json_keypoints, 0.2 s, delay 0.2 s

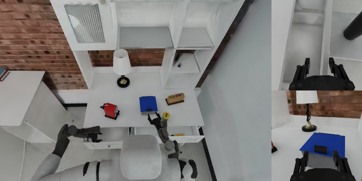R 412 -127 125, 93 36 -2, 36 -93 -1, 56. L 276 281 26, 9 -62 -78, -99 -11 -3, 44. Camera -96 25 1195, 57 -2 -82, -2 -100 1
{"right": {"points": [300.1, -169.4, 127.2, 398.7, -91.1, 125.3, 425.8, -162.1, 124.7]}, "left": {"points": [265.1, 355.9, 119.3, 243.8, 278.0, 25.0, 307.4, 284.7, 26.7]}}

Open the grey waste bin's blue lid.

{"right": {"points": [300.3, -169.8, 127.2, 398.8, -91.4, 125.3, 425.9, -162.2, 124.8]}, "left": {"points": [259.3, 350.4, 112.0, 230.2, 277.6, 15.7, 294.3, 279.8, 16.0]}}
